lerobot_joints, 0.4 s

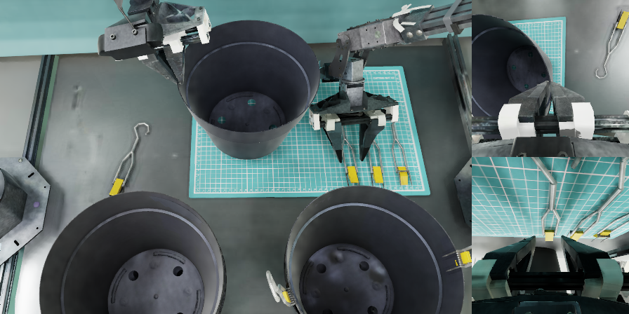R joints -38 21 25 29 75 31, 97 -189 36, -63 -6 -77, 9 -100 0, 38. L joints 36 4 8 -21 77 131, 166 119 192, -27 -23 -93, -1 97 -24, 1. Camera -275 16 767, 45 1 -89, -1 -100 -2
{"right_j1.pos": -38.4, "right_j2.pos": 20.6, "right_j3.pos": 24.9, "right_j4.pos": 28.9, "right_j5.pos": 75.3, "right_j6.pos": 31.4, "right_grip.pos": 67, "left_j1.pos": 35.9, "left_j2.pos": 4.0, "left_j3.pos": 8.0, "left_j4.pos": -20.9, "left_j5.pos": 77.1, "left_j6.pos": 131.1, "left_grip.pos": 2}

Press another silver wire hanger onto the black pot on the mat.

{"right_j1.pos": -39.5, "right_j2.pos": 20.1, "right_j3.pos": 25.1, "right_j4.pos": 29.4, "right_j5.pos": 75.8, "right_j6.pos": 31.2, "right_grip.pos": 68, "left_j1.pos": 36.0, "left_j2.pos": 4.7, "left_j3.pos": 10.1, "left_j4.pos": -21.0, "left_j5.pos": 75.4, "left_j6.pos": 132.4, "left_grip.pos": 0}
